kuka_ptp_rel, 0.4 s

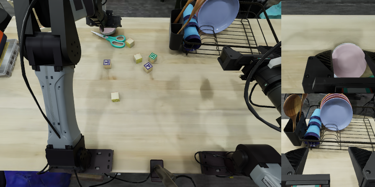R joints 1 35 22 -3 0 0, 309 -244 222, 97 1 -25, 1 -100 0, 92. L joints -1 140 112 -23 0 0, 629 234 29, 62 -2 -79, -2 -100 1, 74. Camera 20 56 526, 41 1 -91, 2 -100 0

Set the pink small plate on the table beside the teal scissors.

R: GRIP(92.4)
L: PTP_REL {A1 1.04, A2 -10.06, A3 -12.69, A4 2.44, A5 0.62, A6 0.85}
L: GRIP(70.1)
